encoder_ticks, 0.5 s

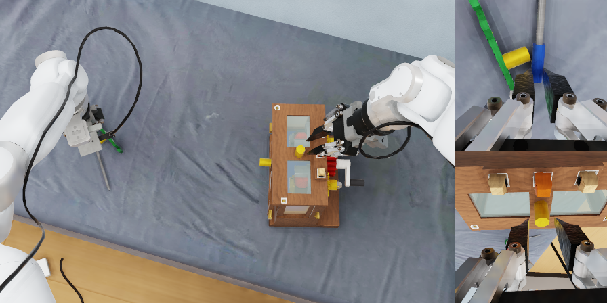R joints 27 70 -92 64 -128 6 51, 521 22 235, -14 49 -86, -97 -26 1, 25. L joints 8 -49 62 -35 44 -43 28, 493 486 15, 4 0 -100, -59 80 -3, 10. Camera 85 59 1417, 31 9 -95, 27 -96 0
2356,2842,1006,2779,593,2119,2629,25,2134,1487,2749,1654,2546,1562,2372,10

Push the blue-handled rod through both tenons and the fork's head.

2356,2842,1006,2779,593,2119,2629,25,2110,1550,2736,1547,2512,1572,2444,0
